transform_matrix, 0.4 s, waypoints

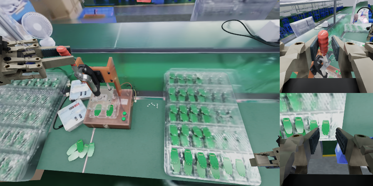R 408 -374 118, 0 0 -100, -7 -100 0, 31. L 575 150 377, 51 -81 -30, -86 -50 -9, 24. Camera 362 -42 561, 54 8 -84, 6 -100 -5
right matrix: 0.998 -0.066 0.000 0.408 -0.066 -0.998 -0.001 -0.374 0.000 0.001 -1.000 0.118; gripper: 0.031
left matrix: 0.078 -0.859 0.507 0.575 -0.304 -0.505 -0.808 0.150 0.950 -0.091 -0.300 0.377; gripper: 0.024

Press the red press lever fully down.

right matrix: 0.998 -0.065 0.000 0.408 -0.065 -0.998 0.001 -0.374 0.000 -0.001 -1.000 0.118; gripper: 0.030
left matrix: -0.335 -0.794 0.507 0.544 -0.513 -0.297 -0.805 0.150 0.790 -0.530 -0.308 0.355; gripper: 0.023
